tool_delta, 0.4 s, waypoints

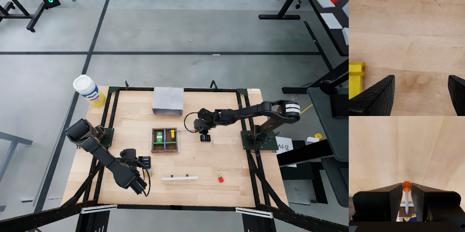R 140 890 296, -49 87 -1, 4 1 -100, 12. L -215 848 114, -2 88 47, 100 -1 4, 41. Camera 920, 0 92 40, 100 0 0

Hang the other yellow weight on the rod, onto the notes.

R500500500500500500488 L442427506500502500501
